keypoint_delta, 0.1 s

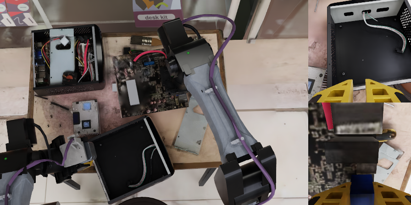R 66 905 301, -1 99 11, 99 0 17, 17. L -166 949 129, 70 68 22, 29 1 -96, 9. Camera 1052, 0 96 27, 100 0 0

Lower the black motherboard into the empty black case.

R501487497513499510480500504 L495519504527459511534459494
